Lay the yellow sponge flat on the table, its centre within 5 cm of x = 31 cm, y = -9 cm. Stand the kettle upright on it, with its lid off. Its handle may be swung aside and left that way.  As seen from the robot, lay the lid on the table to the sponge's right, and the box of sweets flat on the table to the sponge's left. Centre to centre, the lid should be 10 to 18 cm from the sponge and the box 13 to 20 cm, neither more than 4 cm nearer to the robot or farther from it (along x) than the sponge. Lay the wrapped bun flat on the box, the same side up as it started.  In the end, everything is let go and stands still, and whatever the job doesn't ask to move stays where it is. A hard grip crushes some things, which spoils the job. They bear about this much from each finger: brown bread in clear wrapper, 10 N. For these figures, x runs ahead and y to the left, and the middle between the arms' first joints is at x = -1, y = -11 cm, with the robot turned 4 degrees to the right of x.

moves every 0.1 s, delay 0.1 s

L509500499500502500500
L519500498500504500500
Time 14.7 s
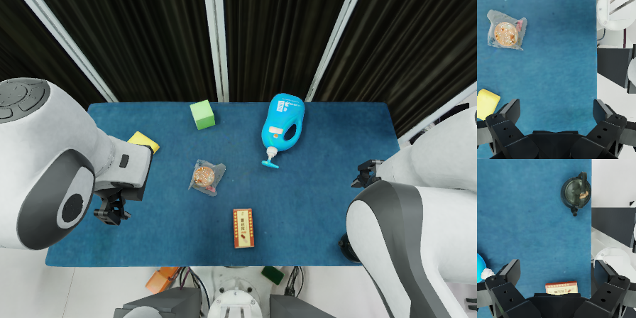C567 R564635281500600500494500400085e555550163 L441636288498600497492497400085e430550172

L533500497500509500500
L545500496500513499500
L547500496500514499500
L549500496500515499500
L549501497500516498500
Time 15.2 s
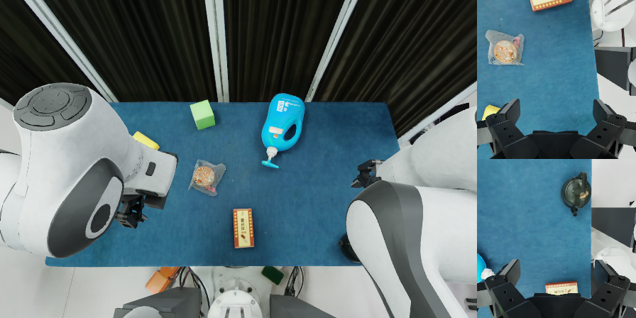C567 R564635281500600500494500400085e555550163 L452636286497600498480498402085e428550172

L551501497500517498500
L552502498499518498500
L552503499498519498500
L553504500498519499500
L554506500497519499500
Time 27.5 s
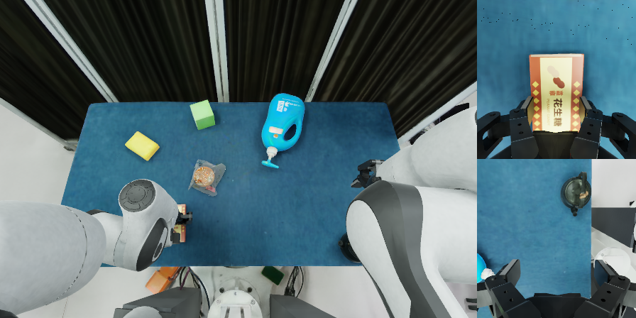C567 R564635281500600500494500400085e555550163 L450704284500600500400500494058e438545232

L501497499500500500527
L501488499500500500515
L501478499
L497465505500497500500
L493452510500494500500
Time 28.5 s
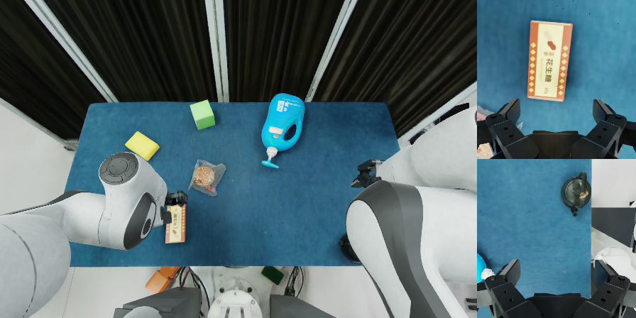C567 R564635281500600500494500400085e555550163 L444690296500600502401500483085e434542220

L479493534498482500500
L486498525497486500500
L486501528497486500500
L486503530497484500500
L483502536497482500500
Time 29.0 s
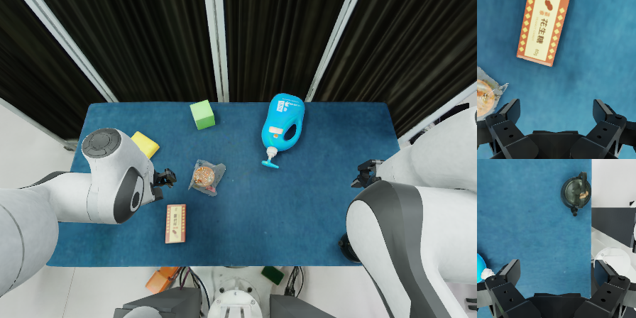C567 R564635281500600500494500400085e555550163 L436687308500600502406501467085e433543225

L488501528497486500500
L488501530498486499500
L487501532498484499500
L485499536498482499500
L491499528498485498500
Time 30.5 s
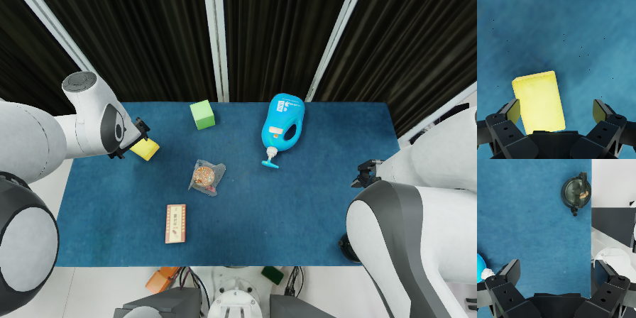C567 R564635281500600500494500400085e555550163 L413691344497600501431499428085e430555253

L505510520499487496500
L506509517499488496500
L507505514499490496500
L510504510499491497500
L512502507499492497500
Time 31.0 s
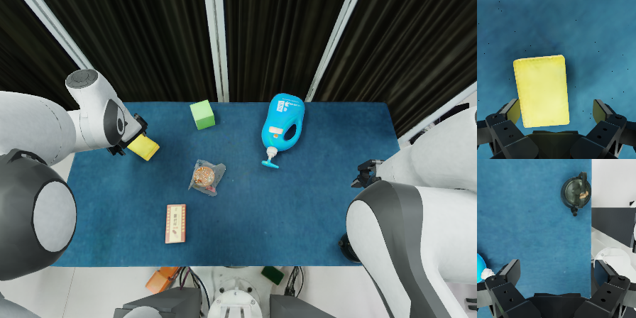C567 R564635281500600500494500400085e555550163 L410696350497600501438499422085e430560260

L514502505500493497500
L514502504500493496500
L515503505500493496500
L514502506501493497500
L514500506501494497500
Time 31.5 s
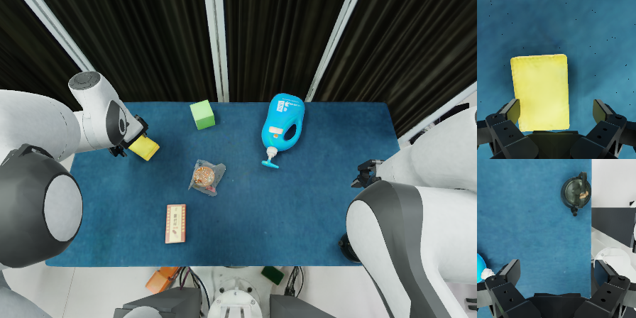C567 R564635281500600500494500400085e555550163 L409700350498600499440498420085e430562262

L514497506501495497500
L514495507502495497500
L514493507502495497500
L514493507502495497500
L514493506502495497500
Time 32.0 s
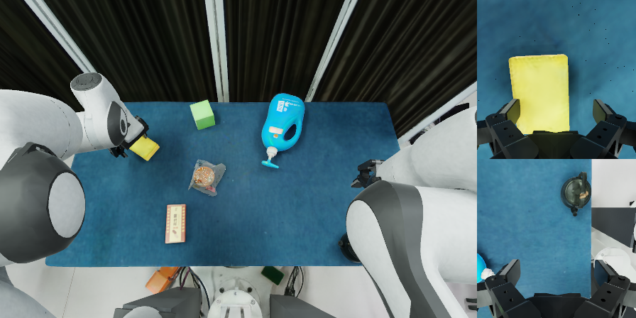C567 R564635281500600500494500400085e555550163 L409701350498600499442498419085e430563263

L514494505501496498500
L512495503
L508496500
L504497498
L500497497
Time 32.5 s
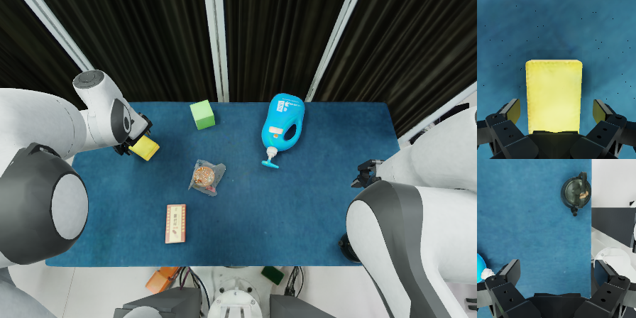C567 R564635281500600500494500400085e555550163 L413700352500600500445500417085e431563263

L499497497
L498497497
L498497497
L498498496
L499499496
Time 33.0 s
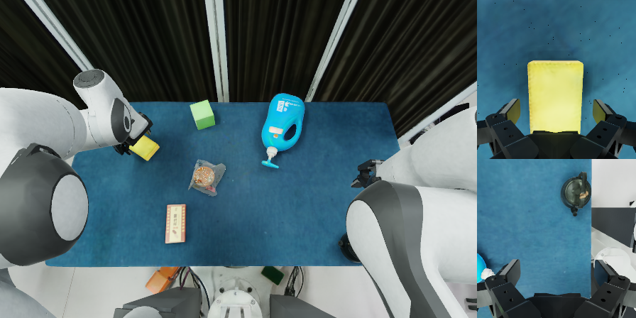C567 R564635281500600500494500400085e555550163 L413699352500600500445500417085e431562263

L499500497
L499501497
L500501498
hold
hold
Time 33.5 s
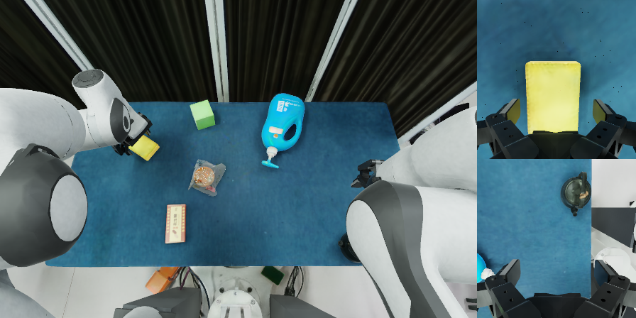C567 R564635281500600500494500400085e555550163 L413699351500600499445499416085e431562263

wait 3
L500504502
L500508503
L500511504
L500513505
L500516507
L501518509
L501517510
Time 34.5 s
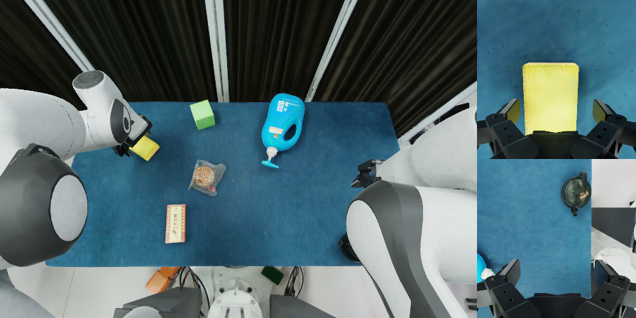C567 R564635281500600500494500400085e555550163 L413700350500600499445499416085e431562263

L501515510
L501512510
L500510511
L500509511
L500509511
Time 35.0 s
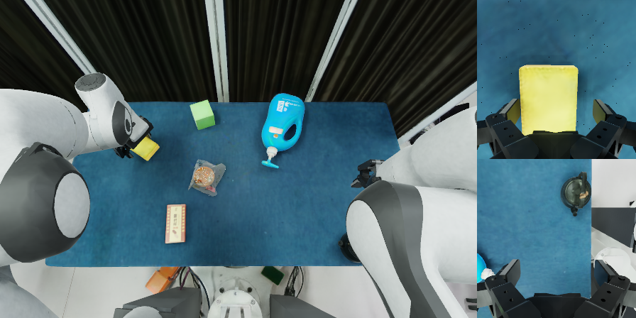C567 R564635281500600500494500400085e555550163 L413702350500600498445498416085e431563264

L500509511
L500509510
L500508508
L500505505501499499460
L500501503501499499460
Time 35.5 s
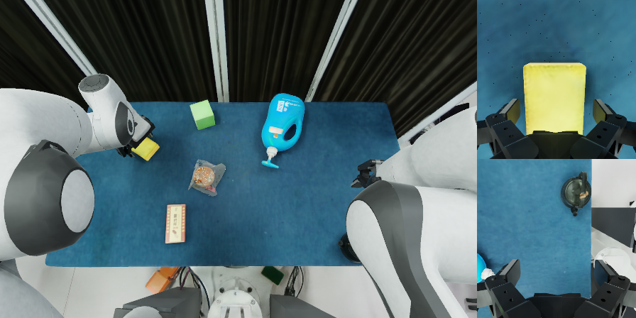C567 R564635281500600500494500400085e555550163 L413704352499600499445499417084e431565266

L499498501501499499460
L499497499500500500460
L500497498500500500460
L501497497500501500460
L501497497500501500460
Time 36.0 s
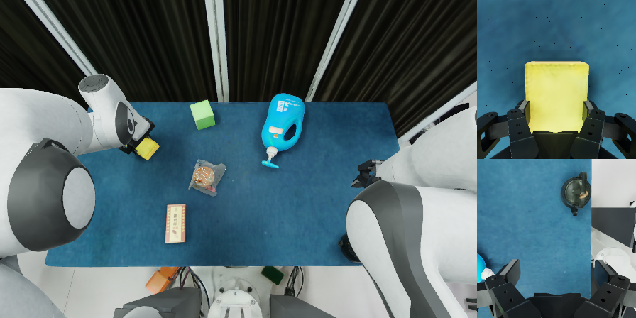C567 R564635281500600500494500400085e555550163 L413705353500600500446500416055e430566267

L501497497
L501497497
L501497497
L501498497
L501498497
L500498497
L500499497
L500499498
hold
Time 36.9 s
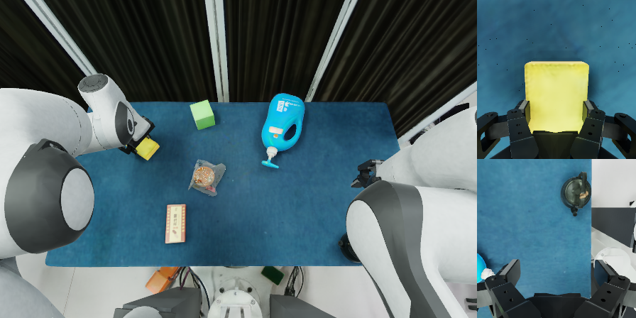C567 R564635281500600500494500400085e555550163 L413704353500600500445500417054e430565266

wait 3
L500491500
L500481500
L507468493
L515458486
L525464475
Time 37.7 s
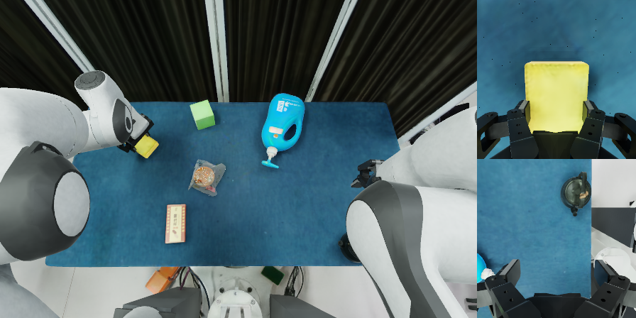C567 R564635281500600500494500400085e555550163 L414699353501600502445502417054e431563263

L533474467
L536486463498498502490
L537495461498498502490
L536499463498498502490
L535500466500498502490
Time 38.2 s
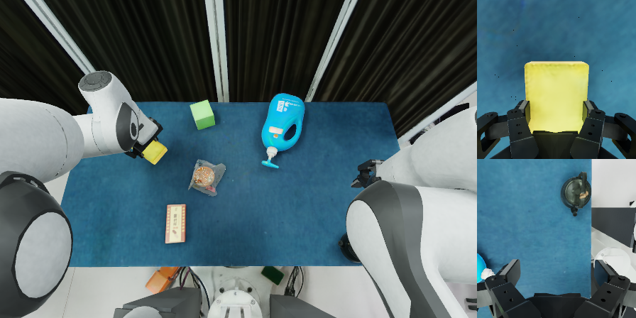C567 R564635281500600500494500400085e555550163 L428691341502600500443501418055e434554252

L525499476500497503490
L525498477501497503490
L527497476501497502490
L532498473501498502490
L525498478501498502490
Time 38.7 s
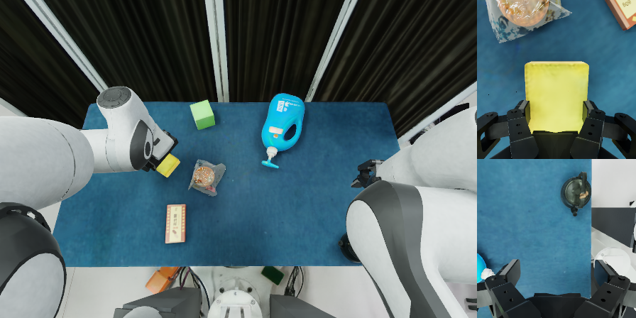C567 R564635281500600500494500400085e555550163 L438692331502600499444500417055e436551246

L527497477501498502490
L528497476501497502490
L532497473501497502490
L525497479501497502490
L527497478501498502490
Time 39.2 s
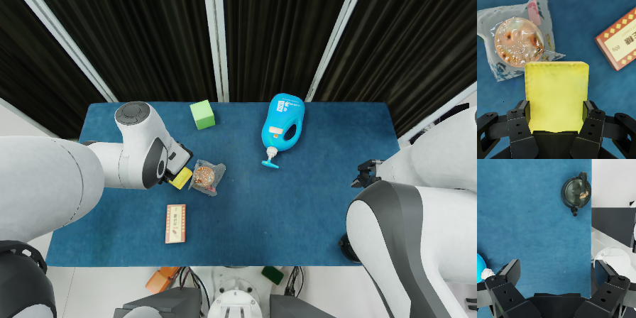C567 R564635281500600500494500400085e555550163 L449692321502600499444500417055e438548240

L528497477502498502490
L532498474502498502490
L526498479502498502490
L528497478501498502490
L529497477501497502490
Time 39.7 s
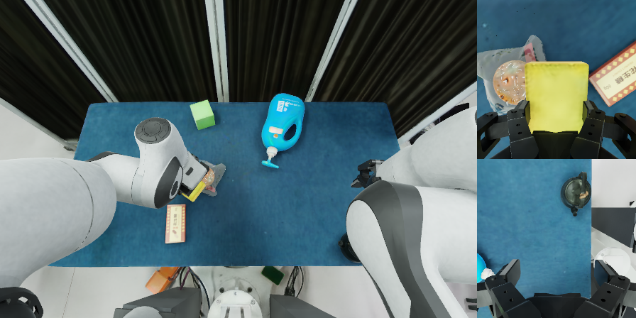C567 R564635281500600500494500400085e555550163 L460692312501600499443500418055e440546235

L533497474502497501490
L526497480502497501490
L527497479502498501490
L529497477502498501490
L533497475502497501490
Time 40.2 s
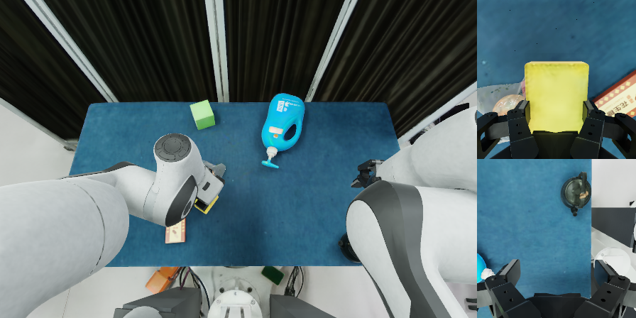C567 R564635281500600500494500400085e555550163 L470692302501600499443499418055e441545230

L527498480502497501490
L529498479502498501490
L530498478502498501490
L534499475501497501490
L527499481501497501490
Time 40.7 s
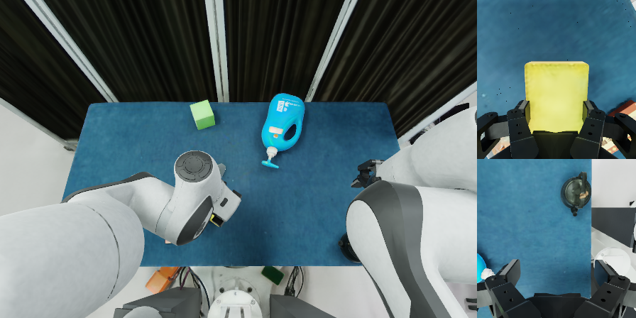C567 R564635281500600500494500400085e555550163 L481692293501600499443499418055e443544226

L525505483502497501490
L521511486502497501490
L519515488502497501490
L516515490
L513519495
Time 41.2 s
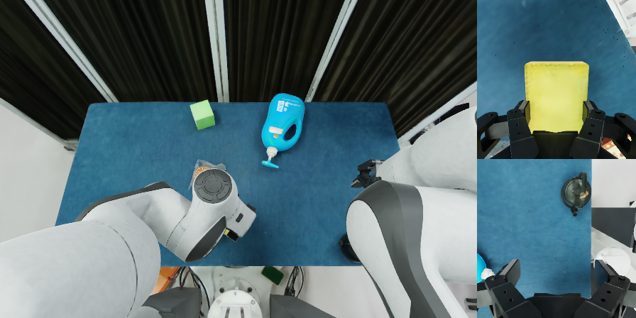C567 R564635281500600500494500400085e555550163 L488693285500600500444500417055e445544225

L510521499
L508521501
L508521502
L507517503
L507516504
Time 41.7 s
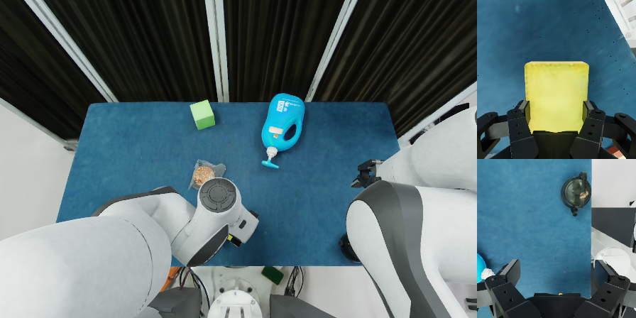C567 R564635281500600500494500400085e555550163 L490698283500600500444500417055e447545228

L507515505
L507516506
L506515506
L506513506
L506511507
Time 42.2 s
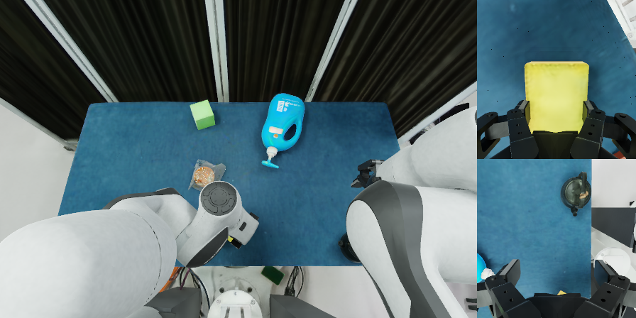C567 R564635281500600500494500400085e555550163 L490701282500600500444500417055e449546231

L506509507
L507507508
L507507508
L506507507
L505506504
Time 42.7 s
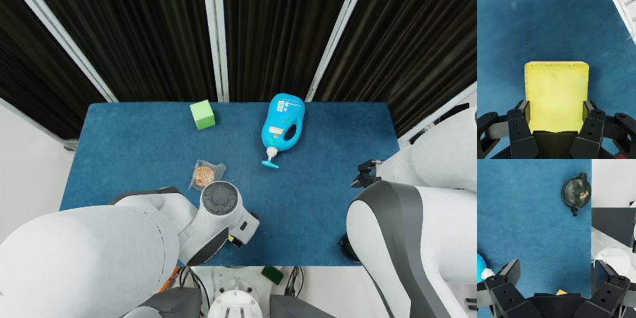C567 R564635281500600500494500400085e555550163 L491702283500600501445500417055e450547233

L503504502
L501502501
hold
L499497500
L499497499
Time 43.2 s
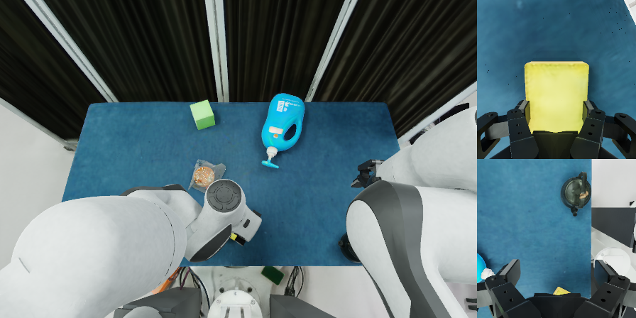C567 R564635281500600500494500400085e555550163 L492704284500600500446500416055e451548236

L499497499
L499497499
L499497499
L499497499
L499497499
L499497499
L499497499
L499497499
L498498498
L498499497
L498500497
L498500498
